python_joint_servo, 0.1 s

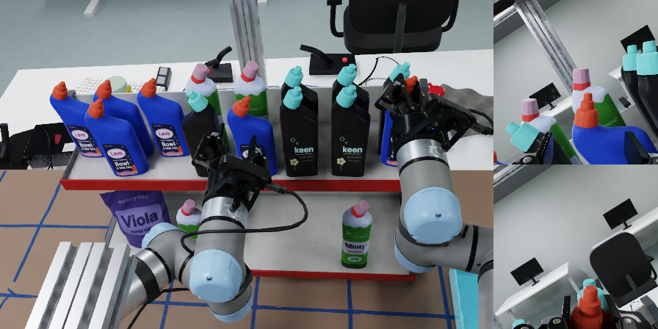R joints 77 -82 96 -194 -76 31, 731 -340 594, 100 0 0, 0 -85 -52, 32. L joints -124 -111 -85 16 125 30, 641 -28 558, 100 0 0, 0 -85 -52, 63. Camera 13 -198 1196, 65 17 -74, 11 -99 -13
right.servo_j([1.345, -1.438, 1.683, -3.382, -1.321, 0.543])
right.gripper.move(0.032)
left.servo_j([-2.156, -1.945, -1.490, 0.278, 2.176, 0.530])
left.gripper.move(0.063)

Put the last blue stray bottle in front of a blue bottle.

right.servo_j([1.345, -1.436, 1.682, -3.383, -1.321, 0.543])
right.gripper.move(0.000)
left.servo_j([-2.149, -1.957, -1.472, 0.273, 2.168, 0.530])
